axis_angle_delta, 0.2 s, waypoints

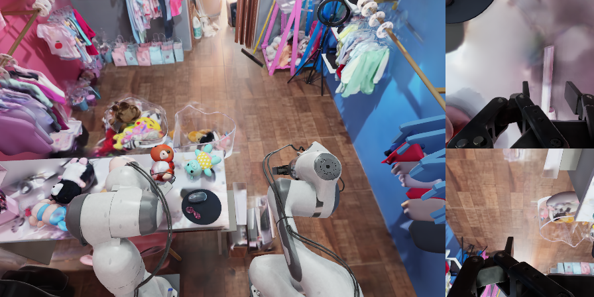R 345 -311 412, 48 0 -88, -1 100 0, 88. L 404 276 60, 1 -6 -100, -75 65 -5, 46. Camera -136 -31 1270, 57 -3 -82, -6 -100 0

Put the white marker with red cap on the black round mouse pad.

left position: 0.4 1.4 -3.7; rotation: 0.99 0.10 -0.02 3.7; gripper: 4.6
